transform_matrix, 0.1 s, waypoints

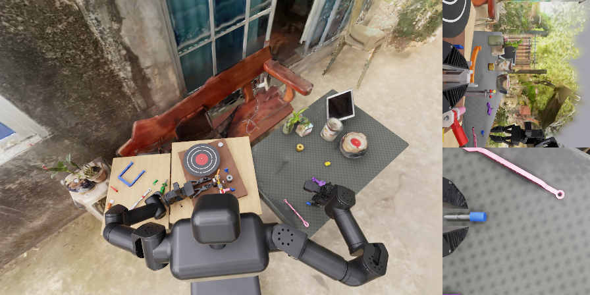R 200 -542 55, 4 8 -100, 87 -49 -1, 22. L 349 29 114, 27 -96 8, -96 -27 -1, 18. Camera -93 -20 1300, 49 -3 -87, -9 -100 -2
right matrix: 0.486 0.873 0.040 0.200 0.869 -0.488 0.084 -0.542 0.093 -0.006 -0.996 0.055; gripper: 0.022
left matrix: -0.027 -0.963 0.267 0.349 0.075 -0.268 -0.960 0.029 0.997 -0.006 0.080 0.114; gripper: 0.018

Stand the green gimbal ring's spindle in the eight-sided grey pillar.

right matrix: 0.486 0.873 0.043 0.200 0.869 -0.488 0.085 -0.542 0.095 -0.004 -0.996 0.055
left matrix: -0.028 -0.965 0.261 0.346 0.072 -0.262 -0.962 0.032 0.997 -0.008 0.077 0.125
